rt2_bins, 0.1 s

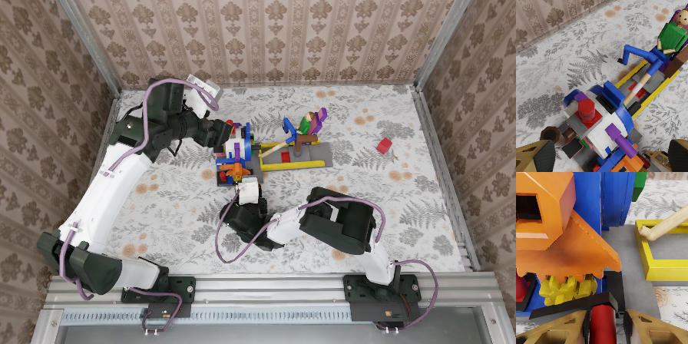R 292 56 58, 95 6 -29, 7 -100 1, 21. L 342 122 316, 59 -51 -62, -63 -77 3, 68. Camera -158 1 948, 49 3 -87, 0 -100 -3

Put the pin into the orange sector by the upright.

0 128 128 128 128 128 128 210 128 128 128 128 128 128 68
